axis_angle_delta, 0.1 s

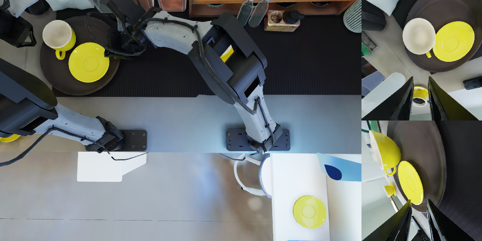R 275 237 344, -13 73 -67, 9 -66 -74, 31. L 274 430 457, 5 10 -99, -51 -85 -11, 29. Camera -4 -5 997, 10 3 -99, 0 -100 -3

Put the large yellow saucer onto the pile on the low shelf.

right position: -0.3 1.0 -1.7; rotation: -0.67 -0.49 -0.56 0.4; gripper: 3.1
left position: 0.0 0.0 0.0; gripper: 3.0
